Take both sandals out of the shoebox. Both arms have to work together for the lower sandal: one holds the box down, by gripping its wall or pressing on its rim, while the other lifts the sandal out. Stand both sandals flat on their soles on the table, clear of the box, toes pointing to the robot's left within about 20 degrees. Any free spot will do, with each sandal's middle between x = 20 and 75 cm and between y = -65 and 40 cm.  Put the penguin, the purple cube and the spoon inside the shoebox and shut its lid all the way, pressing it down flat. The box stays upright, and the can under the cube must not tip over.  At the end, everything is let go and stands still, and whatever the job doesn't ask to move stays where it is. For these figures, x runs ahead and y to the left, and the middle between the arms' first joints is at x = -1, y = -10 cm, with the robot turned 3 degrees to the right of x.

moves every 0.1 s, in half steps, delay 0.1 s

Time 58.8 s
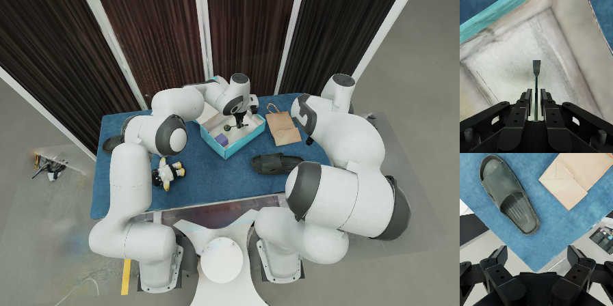C563 R590724385500600500555500583085e557611282 L514767430501600500517500401012e446654346

L500522502
L500526502
L501522504
L499516504
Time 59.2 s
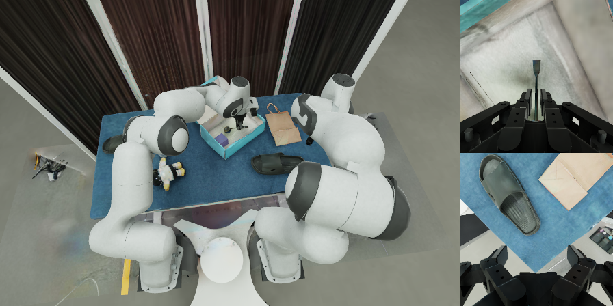C563 R590724385500600500555500583085e557611282 L514772430501600500517500401012e446656347

L500514502
L500514502
L500514502
L500514502
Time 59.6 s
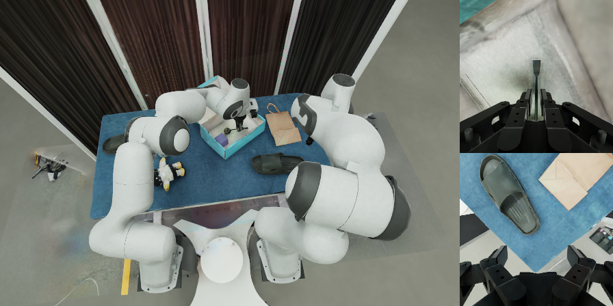C563 R590724385500600500555500583085e557611282 L514775430501600500517500401012e447658348

L500510502
L499504504500500502514
L499500504500500502513
L500498502500500502513
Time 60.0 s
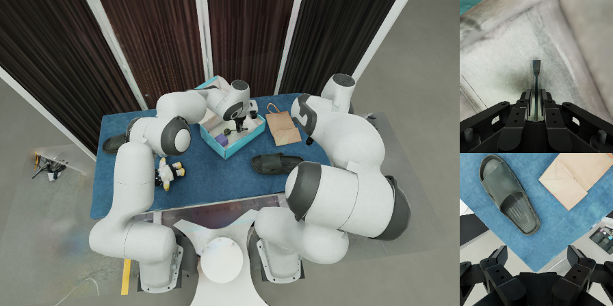C563 R590724385500600500555500583085e557611282 L514776430500600500517500401016e447659348

L500500500500500500506
hold
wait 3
L500470500
L500442500
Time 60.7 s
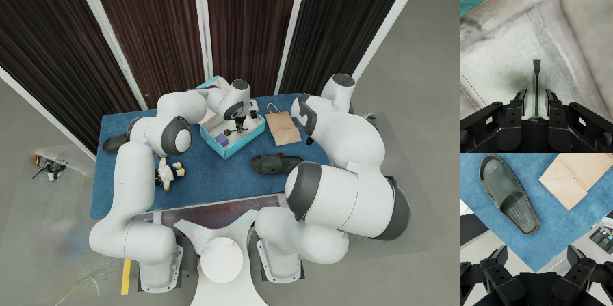C563 R590724385500600500555500583085e557611282 L514775431500600500517500402026e447657347

L498400498
L499386496
L484400486
L471420474
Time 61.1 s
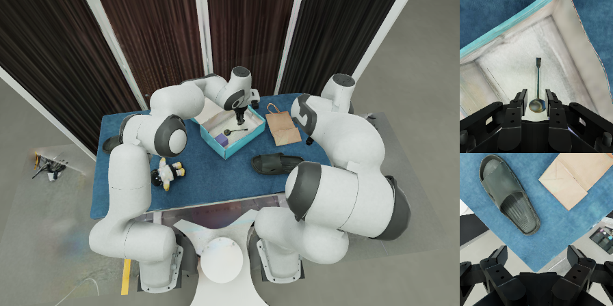C563 R590724385500600500555500583085e557611282 L514756431500600500517500402026e445649343

L455460462498498500510
L448480454500496500510
L444498452500496498514
L444500452500496498506
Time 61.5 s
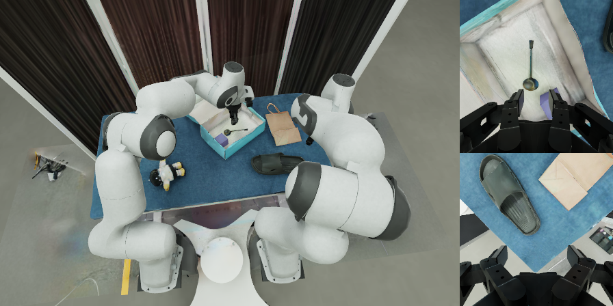C563 R590724385500600500555500583085e557611282 L503748422500600500520500402037e440636334

L444498454500496498512
L448498453500498500506
L448498453500498500513
L448498454500496500508
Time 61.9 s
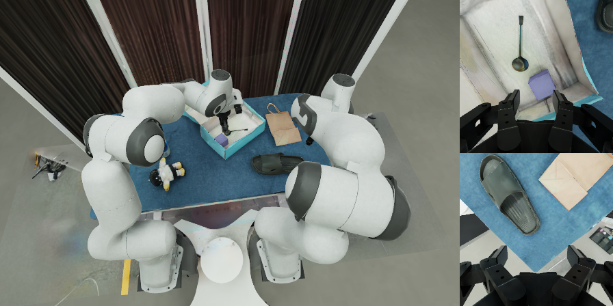C563 R590724385500600500555500583085e557611282 L491747413499600500523500403048e435628325

L446498454500496498513
L446498452500498498506
L446498454500498498512
L446498454500498500506
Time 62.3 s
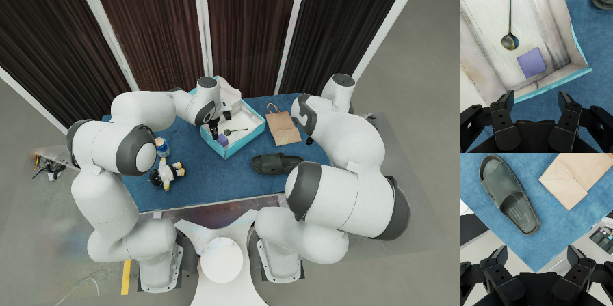C563 R590724385500600500555500583085e557611282 L480747404500600500525500403061e433622316

L446500454500498500513
L448498454500496500508
L448500454500496498511
L448502454500498498505
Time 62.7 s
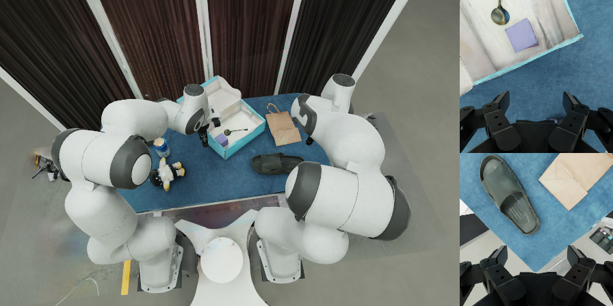C563 R590724385500600500555500583085e557611282 L469747396500600500528500404074e432617307

L446506454500498500505
L445506456500496500500
L447508456
L445510456502498498500
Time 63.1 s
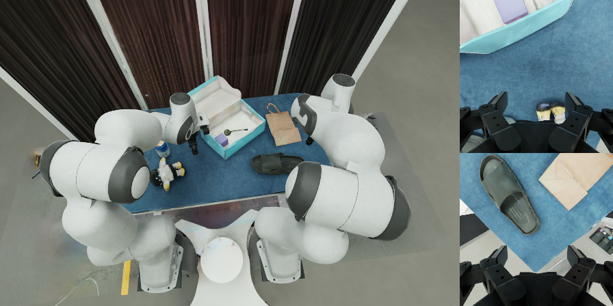C563 R590724385500600500555500583085e557611282 L458749387500600499530499405080e433614298

L446510454502496500500
L445508456
L449508459500498500500
L455508463
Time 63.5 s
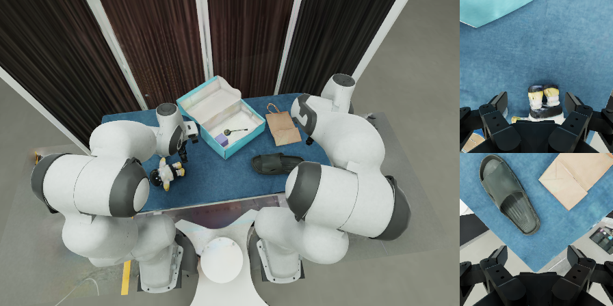C563 R590724385500600500555500583085e557611282 L447751378500600500533500405080e434613290

L467506473500498500500
L480502483
L484502488
L480504485
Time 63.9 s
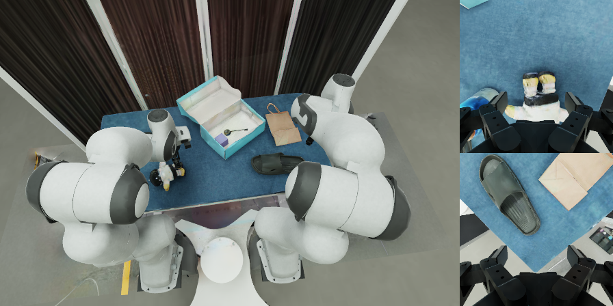C563 R590724385500600500555500583085e557611282 L440752373500600500534500406080e435612286

L480504483500498500500
L484502486500498500505
L486500488500500500505
L487500490
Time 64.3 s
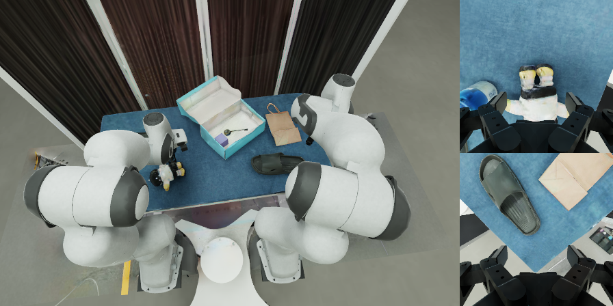C563 R590724385500600500555500583085e557611282 L437753371500600500535500406083e435612285

L489502490
L489502490
L487502490500498500500
L489500492
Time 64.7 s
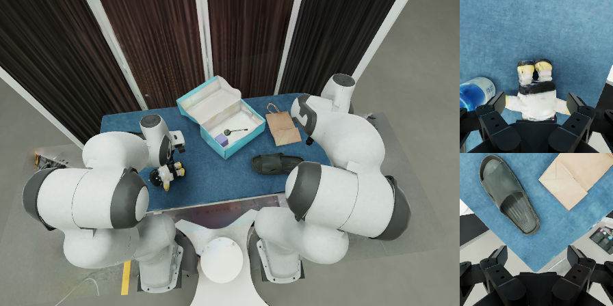C563 R590724385500600500555500583085e557611282 L435753369500600500535500406084e435612284

L497498495
hold
hold
hold
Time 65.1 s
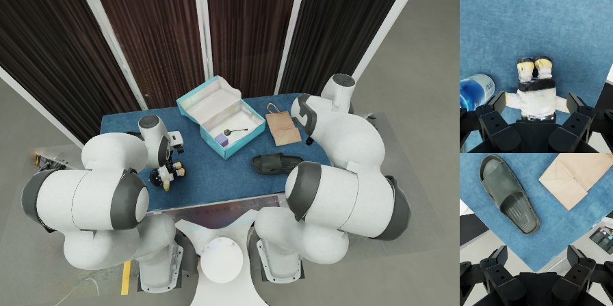C563 R590724385500600500555500583085e557611282 L434753368500600500536500407084e435612284

hold
L498528498
L496554499
L496574501
L497564506
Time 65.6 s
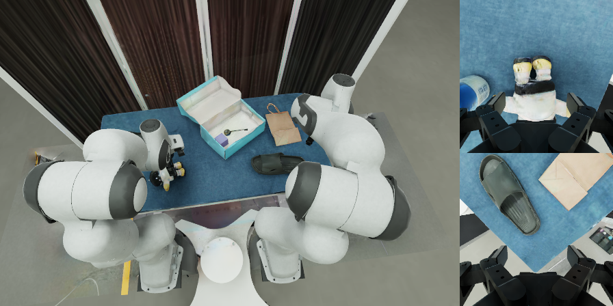C563 R590724385500600500555500583085e557611282 L433762367500600499536499407084e432613291

L499540506
L499526504
L498522502
L498526502
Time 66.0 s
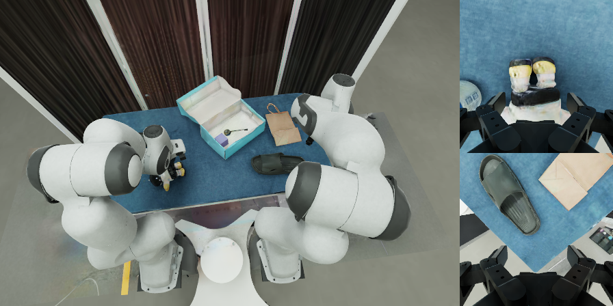C563 R590724385500600500555500583085e557611282 L433769368500600500536500407084e427615301

L499528504
L499516504
L502512502
L502512502
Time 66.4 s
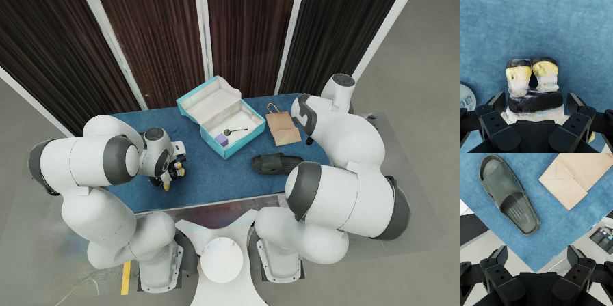C563 R590724385500600500555500583085e557611282 L433772368500600500536500407084e425617306

L500516502
L500518502
L500516502
L502518502
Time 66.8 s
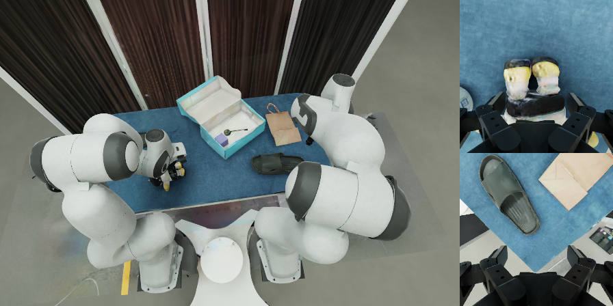C563 R590724385500600500555500583085e557611282 L433775368500600500536500407084e424618309

L501512504
L499506504500498498460
L500500502500498500460
L500500500500500500460
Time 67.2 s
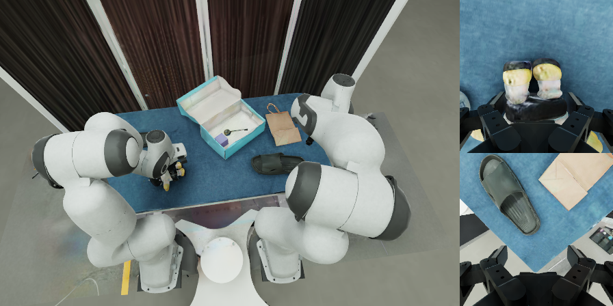C563 R590724385500600500555500583085e557611282 L433777368500600500536500407073e423619311

L500500500500500500460
L500502500500500500460
L500502500500500500460
L500498500500500500460
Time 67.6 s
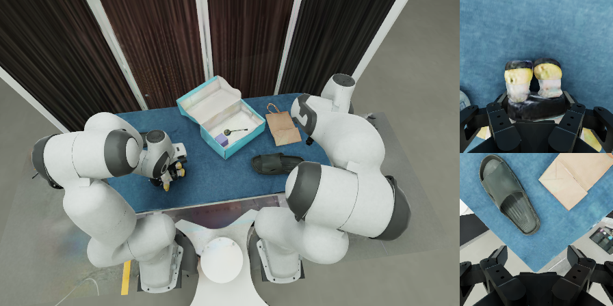C563 R590724385500600500555500583085e557611282 L433777368500600500536500407068e423619310

L500494500
L500452500
L500410500
L506380501500504500490
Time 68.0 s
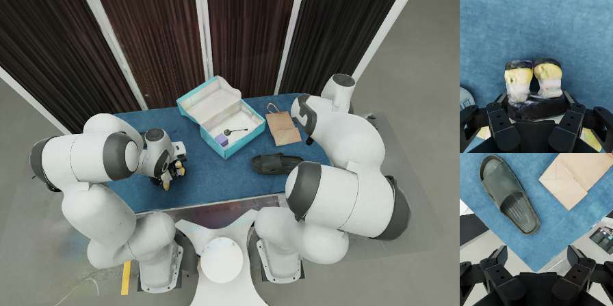C563 R590724385500600500555500583085e557611282 L433768369500600500537500407068e427616301

L518382504500506500490
L526388514498508498490
L524386517498510500490
L528392520498510498490
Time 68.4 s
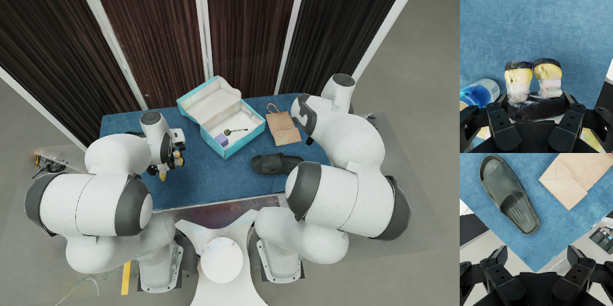C563 R590724385500600500555500583085e557611282 L436747371500600500532501405068e438612279

L532398520500510500490
L545420528498510500490
L554434536498510500490
L559462540498508500490
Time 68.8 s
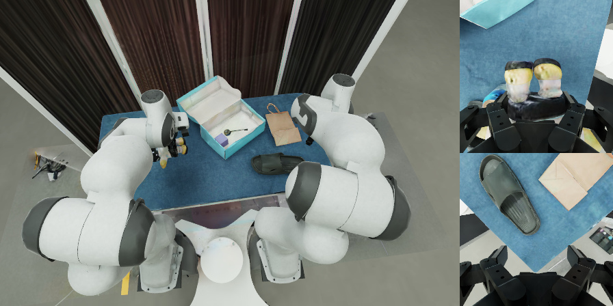C563 R590724385500600500555500583085e557611282 L446726377500600500523500403068e440612270

L557480542500508500490
L553490540500506500490
L553492542500506500490
L555494542498506500490
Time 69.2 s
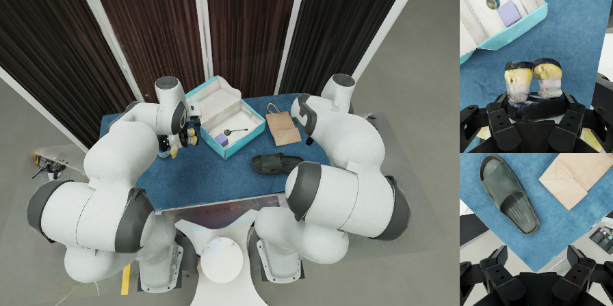C563 R590724385500600500555500583085e557611282 L457723386500600501518501402068e439612278

L557500542498506500490
L557500544500506500490
L557498542500506502490
L559498542500506502490
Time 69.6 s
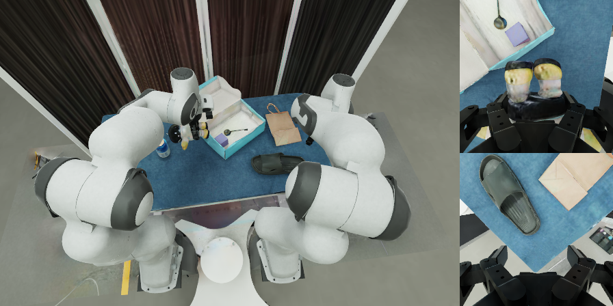C563 R590724385500600500555500583085e557611282 L468723394501600500514500401068e437613288

L557498542500506500490
L555496542500506500490
L555498540
L559496542498504502490
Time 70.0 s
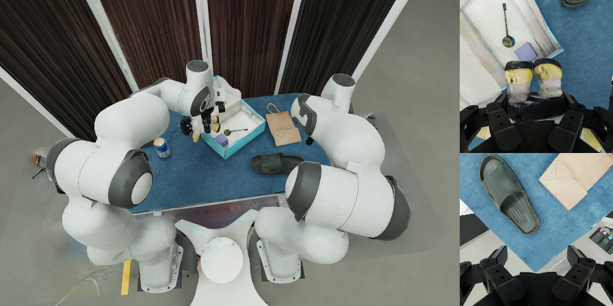C563 R590724385500600500555500583085e557611282 L481723403500600500510500400068e435616302

L557498544498506500490
L555496544500506500490
L555496542500506502490
L557496540500506502490
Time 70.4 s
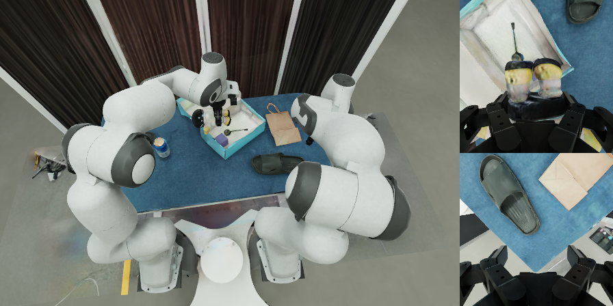C563 R590724385500600500555500583085e557611282 L493723412500600500505500400067e435621314

L559496544500506500490
L555502544500506500490
L555504542500506502490
L557506542500506502490
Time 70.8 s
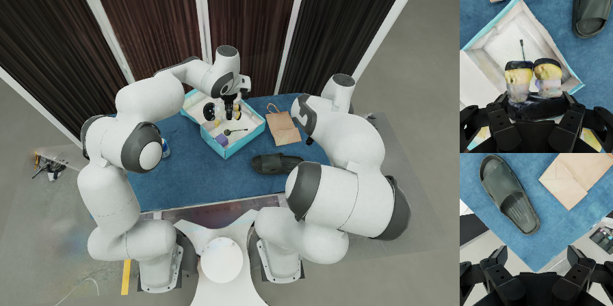C563 R590724385500600500555500583085e557611282 L505724421501600500500500400067e438629326

L551520539500506500490
L543536536498506500490
L538542531500506500490
L533546527500506502490
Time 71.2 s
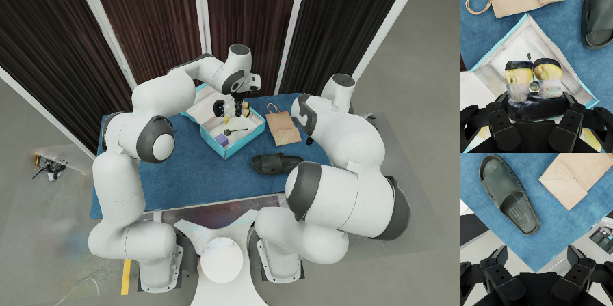C563 R590724385500600500555500583085e557611282 L513730427501600500497500400067e442637334

L527550522500506502490
L524560519500506500490
L518564519
L513562512500504500490
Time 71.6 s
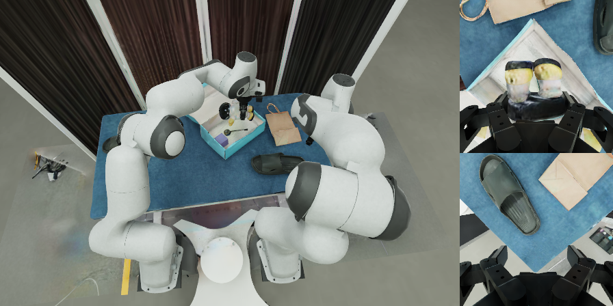C563 R590724385500600500555500583085e557611282 L519745431500600500492500400067e447647341

L509560509
L507562507
L503564505
L502558502
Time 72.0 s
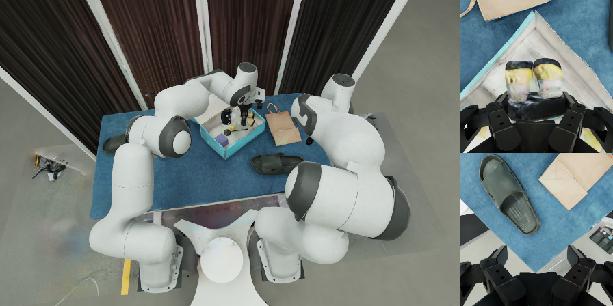C563 R590724385500600500555500583085e557611282 L520759432500600499491499400067e449654345

L502534502
L502524502
L502522502
L504530501
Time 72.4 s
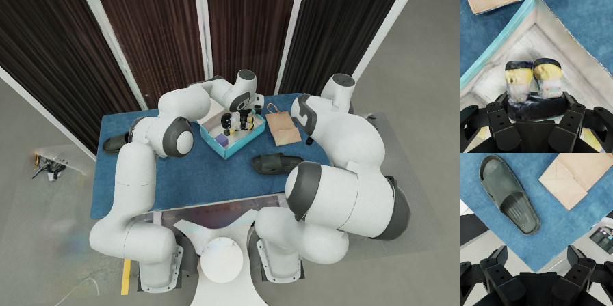C563 R590724385500600500555500583085e557611282 L520766432500600499491499400067e450658347

L504526503
L501514504
L501510504
L502512502
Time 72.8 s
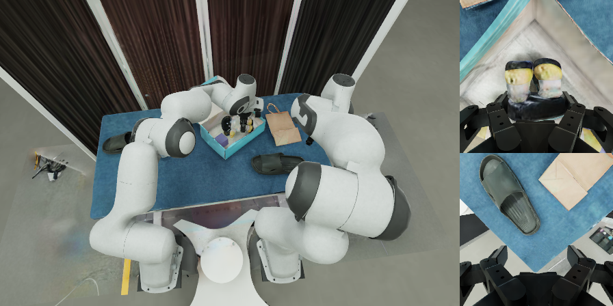C563 R590724385500600500555500583085e557611282 L520771432500600499491499400067e451660348

L502512502
L502510502
L502508502
L504502503502500500515
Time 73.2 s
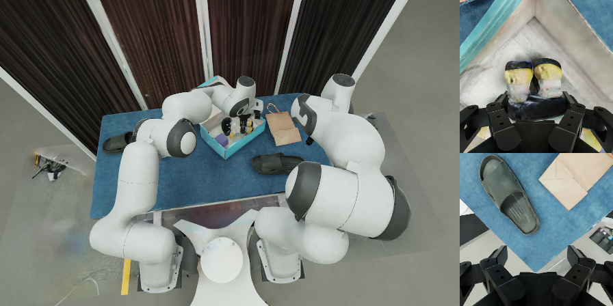C563 R590724385500600500555500583085e557611282 L520774432500600499491499400067e451662348

L504498503502500500515
L502496502500500500515
L500496502500500500510
hold
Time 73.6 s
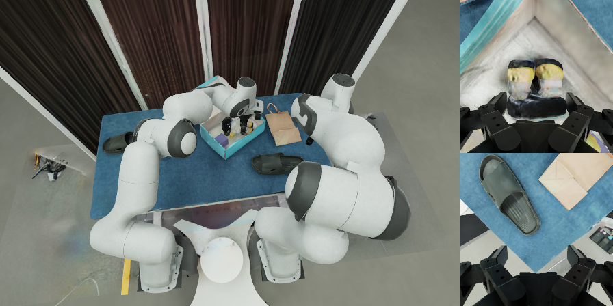C563 R590724385500600500555500583085e557611282 L520774432500600500491500400083e452662348

hold
hold
hold
hold
